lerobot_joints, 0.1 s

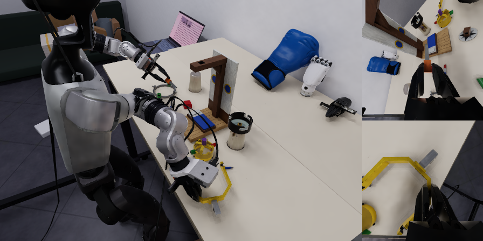R joints -75 30 -91 -37 -100 65 44, 181 -280 40, 22 -45 -86, -89 -45 0, 7. L joints -30 89 -41 -12 -25 -21 -23, 294 135 148, 50 -72 -48, -73 -6 -68, 15. Camera -11 -546 585, 36 67 -65, 88 -48 -1
{"right_j1.pos": -75.0, "right_j2.pos": 30.1, "right_j3.pos": -91.3, "right_j4.pos": -37.4, "right_j5.pos": -99.7, "right_j6.pos": 65.4, "right_j7.pos": 44.0, "right_grip.pos": 9, "left_j1.pos": -30.2, "left_j2.pos": 89.3, "left_j3.pos": -41.3, "left_j4.pos": -12.4, "left_j5.pos": -24.7, "left_j6.pos": -21.1, "left_j7.pos": -23.4, "left_grip.pos": 19}

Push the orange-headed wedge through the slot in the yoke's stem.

{"right_j1.pos": -75.0, "right_j2.pos": 30.1, "right_j3.pos": -91.3, "right_j4.pos": -37.4, "right_j5.pos": -99.7, "right_j6.pos": 65.4, "right_j7.pos": 44.0, "right_grip.pos": 0, "left_j1.pos": -30.7, "left_j2.pos": 89.9, "left_j3.pos": -38.9, "left_j4.pos": -17.8, "left_j5.pos": -17.0, "left_j6.pos": -18.8, "left_j7.pos": -14.1, "left_grip.pos": 0}
